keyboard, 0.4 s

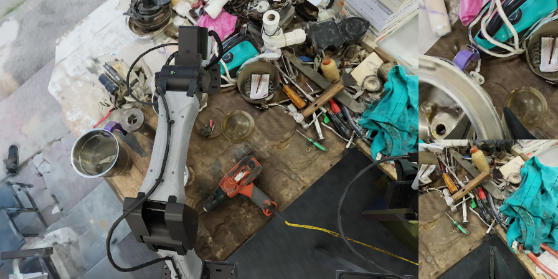R 282 642 104, -5 63 77, 100 0 6, 0. L -132 676 344, -6 88 47, 100 9 -4, 21. Camera 937, -16 95 25, 99 17 0

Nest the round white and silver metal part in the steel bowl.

L> a28 w11 k1 q3 x21
